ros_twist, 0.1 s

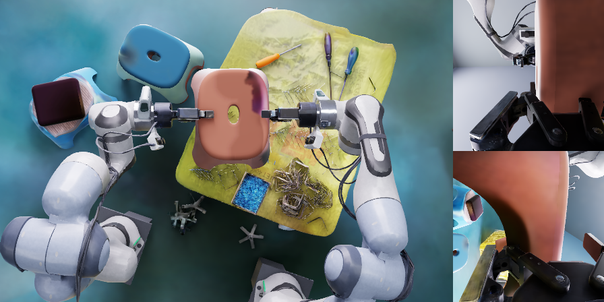R 541 -10 279, -34 94 1, 0 -1 100, 88. L 493 126 280, 35 -94 -3, -1 3 -100, 46. Camera 410 51 1592, 0 0 -100, 33 -94 0

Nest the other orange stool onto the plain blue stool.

right_twist: {linear: {x: 0.023, y: -0.069, z: 0.001}, angular: {x: 0.00, y: 0.00, z: 0.00}}
right_gripper: {position: 0.088}
left_twist: {linear: {x: 0.000, y: 0.000, z: 0.000}, angular: {x: 0.00, y: 0.00, z: 0.00}}
left_gripper: {position: 0.006}
